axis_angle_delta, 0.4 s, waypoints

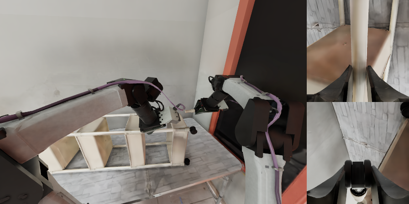R 481 -209 255, 48 23 -85, -85 -12 -52, 26. L 280 61 262, 40 -30 -87, -91 -11 -39, 15. Camera -83 10 557, 92 8 -39, 7 -100 -3

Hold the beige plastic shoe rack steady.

right position: 0.1 0.0 -0.1; rotation: -0.58 -0.71 -0.39 0.2; gripper: 0.0
left position: -0.2 0.4 0.3; rotation: 0.51 -0.64 0.58 1.0; gripper: 0.0
